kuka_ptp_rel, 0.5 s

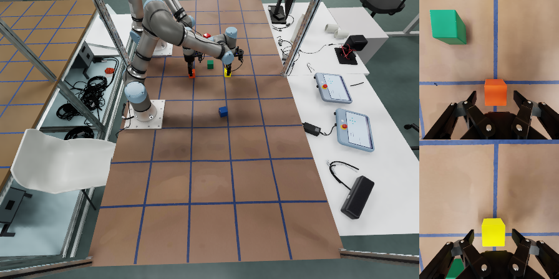R joints 112 -55 88 -125 -90 22, 579 4 32, 0 1 -100, 0 -100 -1, 88. L joints -125 -102 -126 -42 91 -35, 298 2 35, 1 0 -100, 0 -100 0, 88. Camera 427 -1143 1013, 0 49 -87, 100 -2 -1

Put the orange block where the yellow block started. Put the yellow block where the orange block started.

R: PTP_REL {A1 -4.81, A2 -12.15, A3 8.71, A4 3.41, A5 0.11, A6 -4.80}
R: GRIP(88.0)
L: PTP_REL {A1 10.26, A2 10.10, A3 0.28, A4 -10.30, A5 -0.12, A6 10.26}
L: GRIP(88.4)
